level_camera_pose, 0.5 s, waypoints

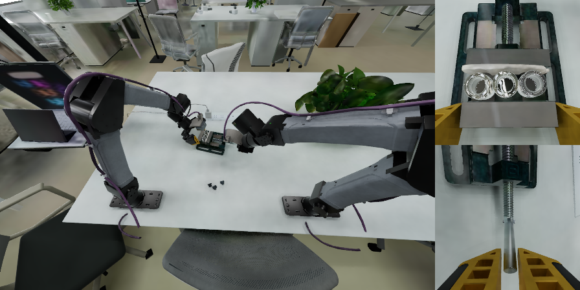R 103 477 328, -17 86 48, 23 -44 87, 11. L -99 516 403, 63 76 -17, -26 0 -97, 80. Camera 554, -1 83 55, 100 2 0
R526619332483586548523456587011 L475629351563576483474500403080

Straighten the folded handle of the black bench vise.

R531626333483587546523458588009 L475629351562577484474500403078
